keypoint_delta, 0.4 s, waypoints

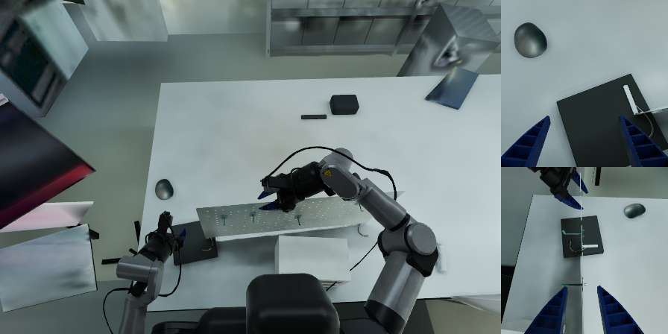R 45 909 355, -69 72 -7, -11 0 99, 31. L -289 1118 323, 10 75 66, 99 -1 -15, 70. Camera 1303, 0 88 47, 100 -1 0

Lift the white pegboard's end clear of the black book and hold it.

R485518499498499505499499496 L503515521491510492499509486
